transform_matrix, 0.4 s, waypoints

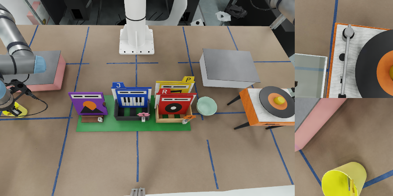R 584 -623 142, -10 -51 -86, 55 69 -47, 29. L 567 758 308, 8 -3 -100, 4 -100 3, 23. Camera 853 14 801, -42 6 -91, 5 100 4
right matrix: -0.827 0.553 -0.104 0.584 0.523 0.686 -0.505 -0.623 -0.208 -0.472 -0.857 0.142; gripper: 0.029
left matrix: 0.996 0.041 0.083 0.567 0.044 -0.999 -0.027 0.758 0.081 0.031 -0.996 0.308; gripper: 0.023

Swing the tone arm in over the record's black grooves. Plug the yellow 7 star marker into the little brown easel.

right matrix: -0.834 0.542 -0.107 0.584 0.513 0.689 -0.511 -0.627 -0.204 -0.481 -0.853 0.141; gripper: 0.028
left matrix: 0.999 -0.036 0.002 0.574 -0.036 -0.999 0.005 0.760 0.002 -0.005 -1.000 0.311
